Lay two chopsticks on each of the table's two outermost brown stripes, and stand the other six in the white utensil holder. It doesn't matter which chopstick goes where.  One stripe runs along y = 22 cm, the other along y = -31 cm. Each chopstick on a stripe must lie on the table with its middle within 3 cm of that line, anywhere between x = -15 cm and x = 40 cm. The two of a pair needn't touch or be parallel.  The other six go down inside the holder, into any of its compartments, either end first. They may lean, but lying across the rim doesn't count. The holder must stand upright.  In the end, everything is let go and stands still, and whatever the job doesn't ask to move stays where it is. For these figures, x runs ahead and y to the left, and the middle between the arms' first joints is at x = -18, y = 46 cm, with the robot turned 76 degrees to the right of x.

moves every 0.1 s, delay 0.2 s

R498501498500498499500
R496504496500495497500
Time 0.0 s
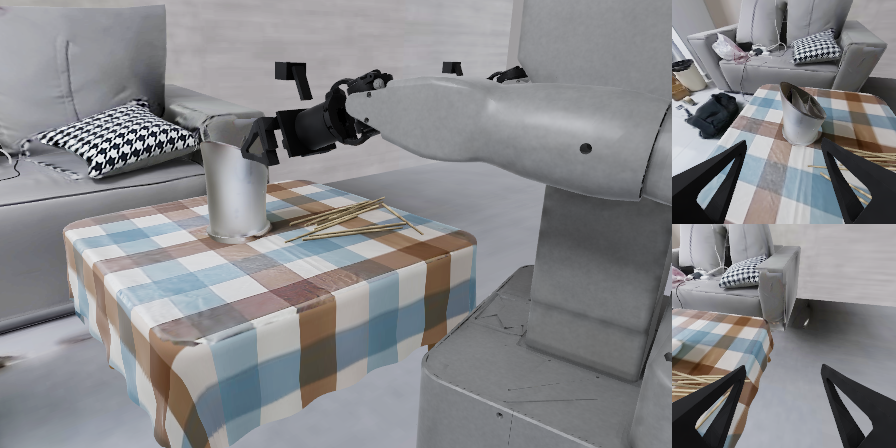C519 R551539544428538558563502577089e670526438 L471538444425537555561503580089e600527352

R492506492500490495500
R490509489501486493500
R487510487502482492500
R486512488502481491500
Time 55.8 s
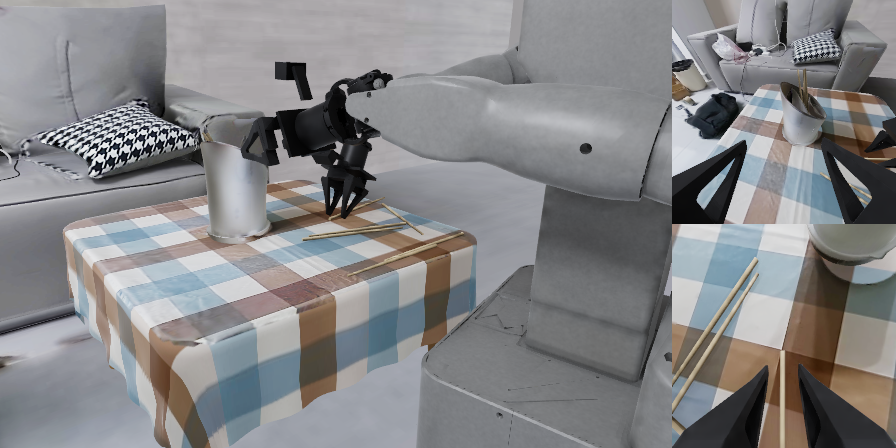C519 R499583495472586457422506562035e618509533 L471538444425537555561503580089e600527352

R499502502501500500478
R498502504
R499503504
R499503504
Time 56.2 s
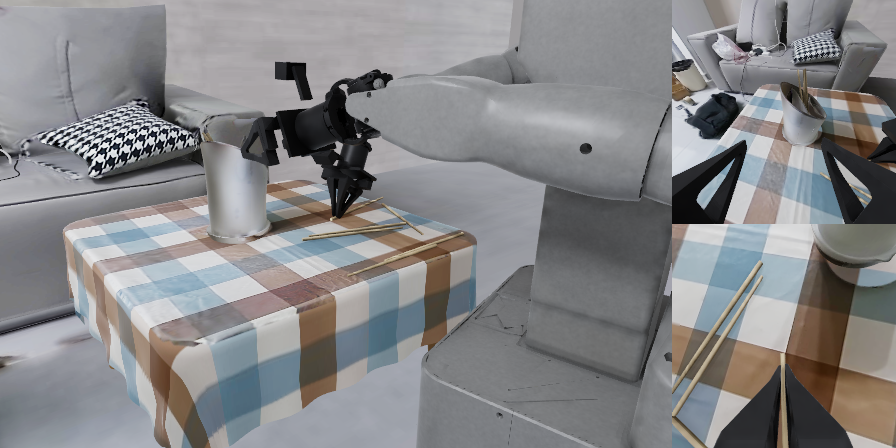C519 R499583494473585455422508562005e618510533 L471538444425537555561503580089e600527352

R499496504
R499490504
R499479504
R499470502
R498471504
R498477507
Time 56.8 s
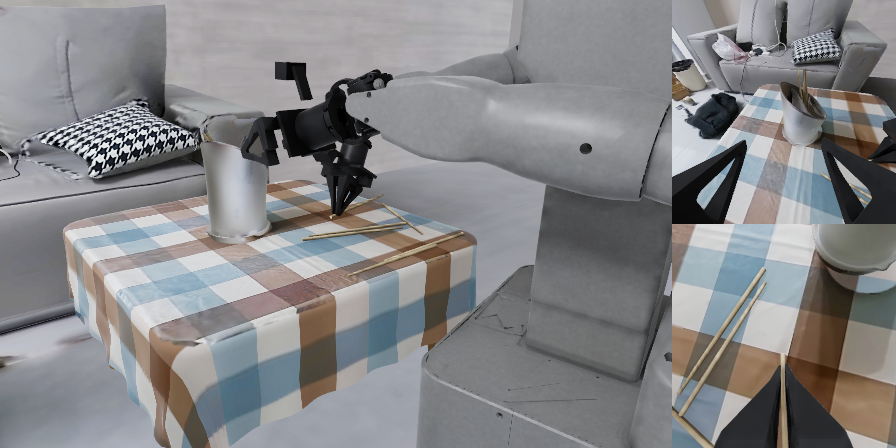C519 R499579492473586456421507561005e618509534 L471538444425537555561503580089e600527352

R499487505
R500494503
R500497502
R499497502
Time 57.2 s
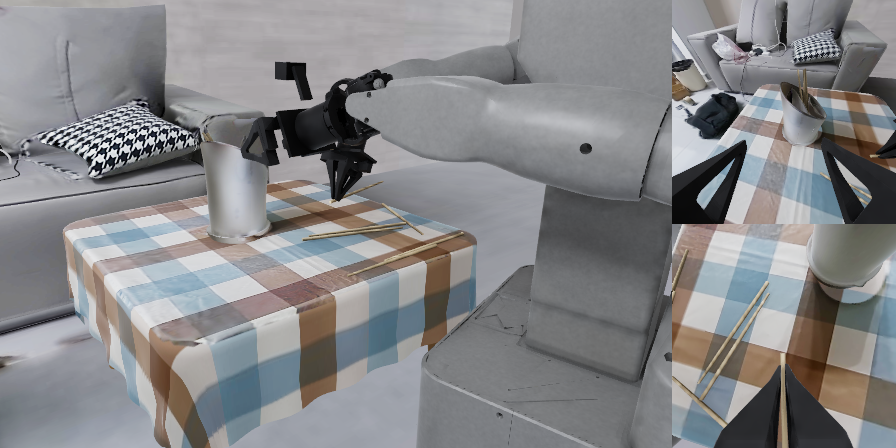C519 R499573493473586457421506561005e619507536 L471538444425537555561503580089e600527352

R499497502
R499497502
R499498501
R500500500
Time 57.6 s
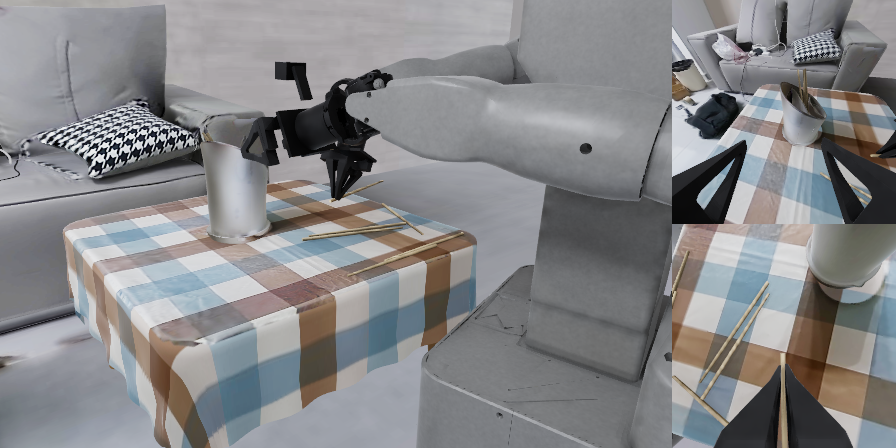C519 R499572494473586456421506561005e619507536 L471538444425537555561503580089e600527352

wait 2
R497495498498501502496
R493491497496502504496
R486481494493504507496
R483476490490505509496
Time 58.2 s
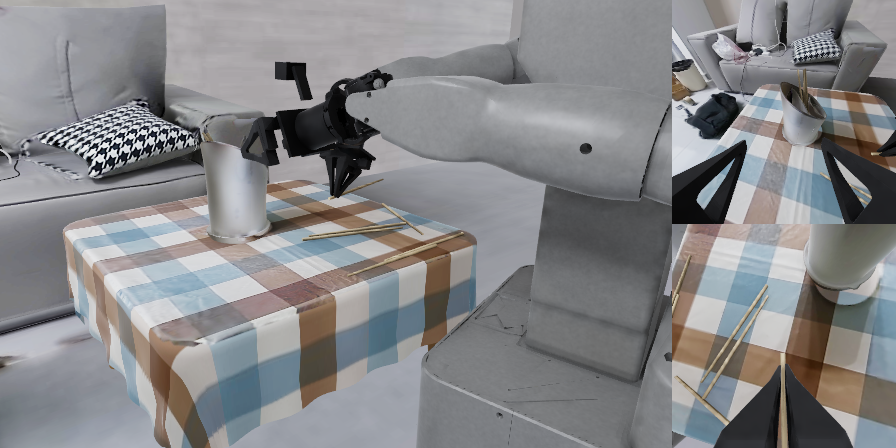C519 R497570494471585456422506562005e619507536 L471538444425537555561503580089e600527352

R480470486487505511496
R478467486485506512496
R476466485485506512496
R476466481485505512496
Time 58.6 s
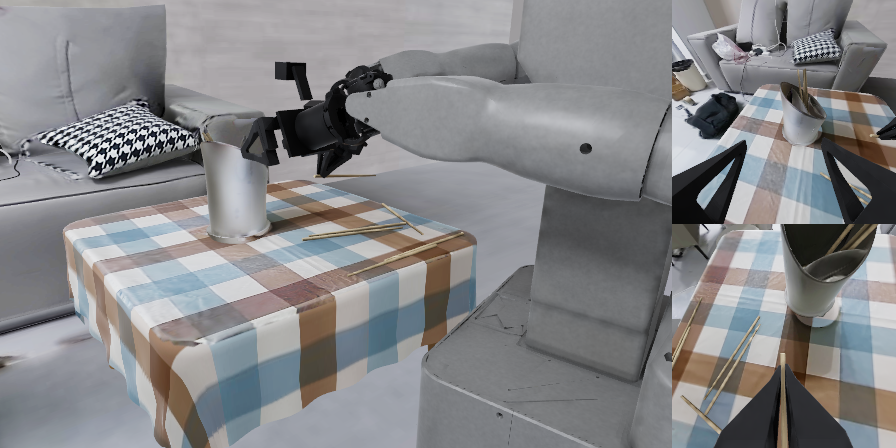C519 R490559494457573448427505568005e621509534 L471538444425537555561503580089e600527352

R475466481485506513496
R475465483485506513496
R476466483485506513496
R475465483485506513496e492519469
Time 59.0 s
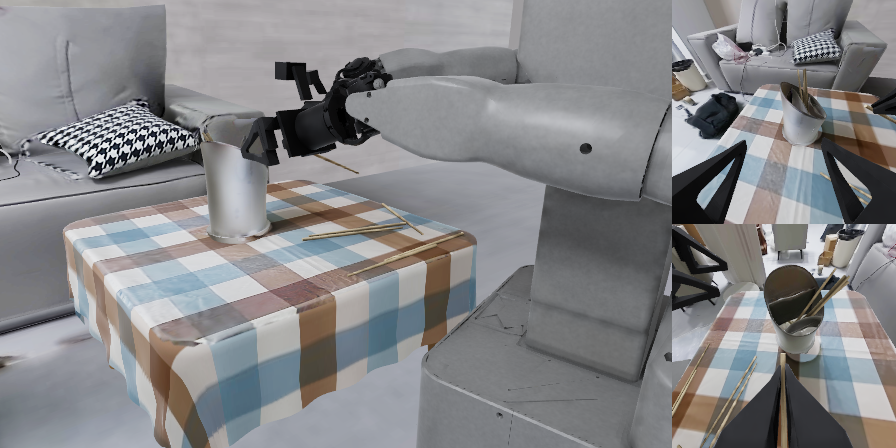C519 R479543490440552440432507573005e620514528 L471538444425537555561503580089e600527352

R475465483485506513496e490519466
R475465481484506512496
R475466481484506512496
R474465483484506513496
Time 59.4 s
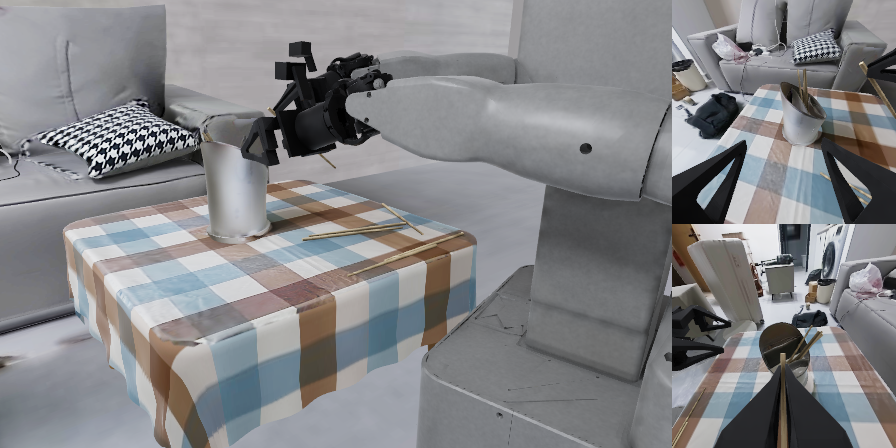C519 R469527486427527438438510578005e617520518 L471538444425537555561503580089e600527352

R473464486485507513496
R473464486485507512496
R474467484484506513496
R474471484484506513496
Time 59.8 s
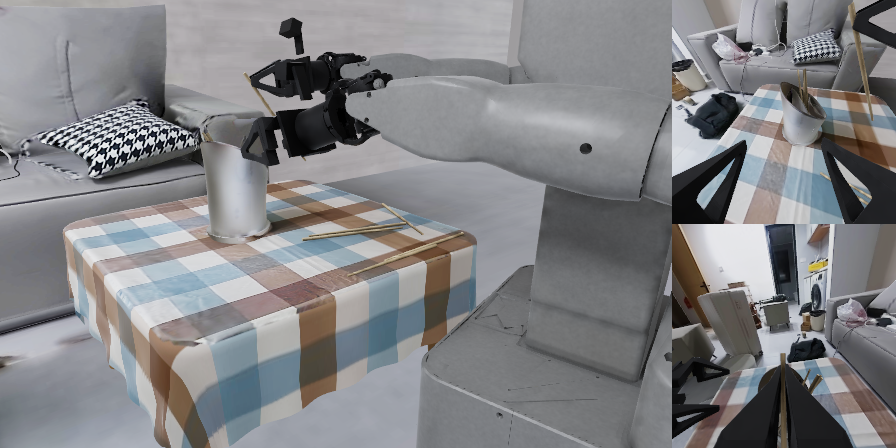C519 R459512482419501442443515580005e611525506 L471538444425537555561503580089e600527352

R478489485486506511496
R482502486488505509496
R489523490492503505496
R494536494495502503496
